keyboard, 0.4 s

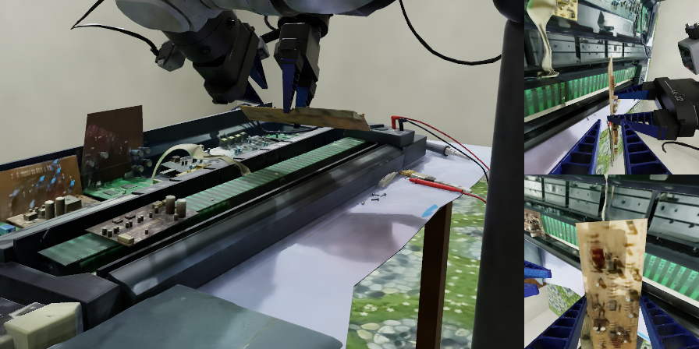R 48 172 998, -21 84 -50, 30 54 78, 62. L -4 128 950, 37 59 72, 25 -81 53, 26. Camera 314, 0 26 96, 100 0 0

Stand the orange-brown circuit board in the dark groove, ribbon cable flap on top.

R> a2 r3 s3 k2 e2 x14 L> f2 w6 l1 x1
